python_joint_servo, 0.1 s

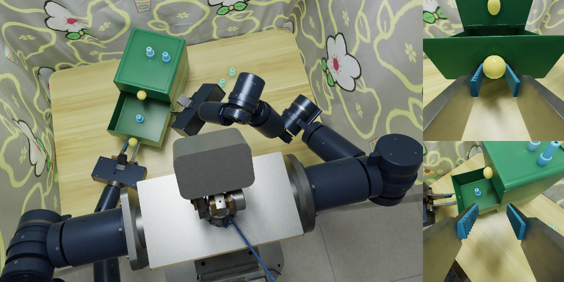R joints 150 -111 -124 -96 22 112 16, 340 44 266, 47 44 -76, 69 -73 0, 43. L joints 125 92 86 104 -95 -29 -75, 303 229 114, 86 -42 -29, -44 -90 -1, 31. Camera -36 22 1227, 25 -5 -97, -21 -98 0
right.servo_j([2.615, -1.939, -2.170, -1.683, 0.384, 1.957, 0.275])
right.gripper.move(0.043)
left.servo_j([2.183, 1.601, 1.504, 1.808, -1.658, -0.502, -1.306])
left.gripper.move(0.031)

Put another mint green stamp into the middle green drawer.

right.servo_j([2.501, -1.870, -2.145, -1.657, 0.275, 1.834, 0.305])
right.gripper.move(0.042)
left.gripper.move(0.000)
